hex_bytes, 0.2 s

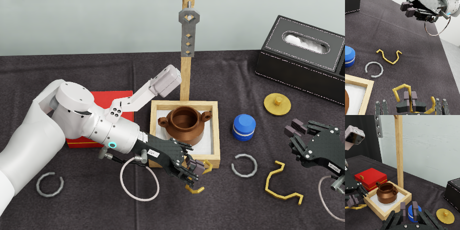R 214 649 407, -67 14 73, 74 0 67, 13. L 50 720 363, 86 48 -17, 6 -44 -89, 5. Camera 838, 0 83 56, 100 0 0

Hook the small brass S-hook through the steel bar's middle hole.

800800800800800800D1D9097E96E67F0A06574FFF
